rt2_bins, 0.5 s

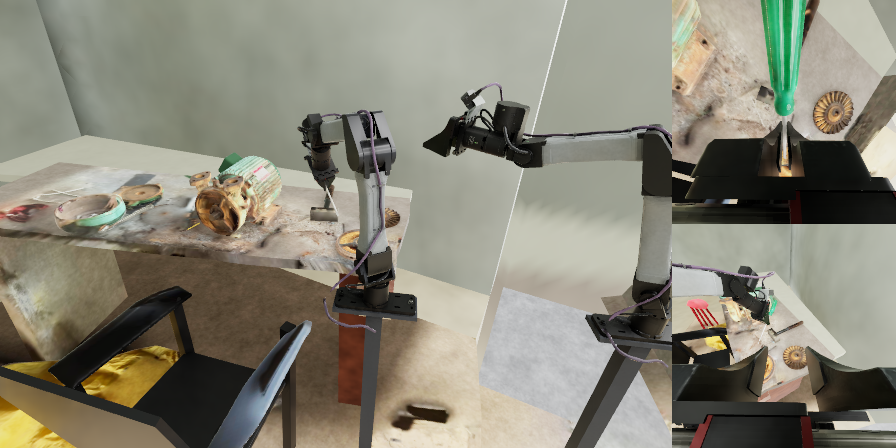R 299 189 337, 51 86 6, 86 -51 0, 60. L 381 510 142, 62 13 -78, 44 -87 21, 5. Camera -756 289 655, 86 14 -49, 16 -99 0

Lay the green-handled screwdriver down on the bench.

0 128 128 129 129 128 128 80 83 146 105 114 193 146 255
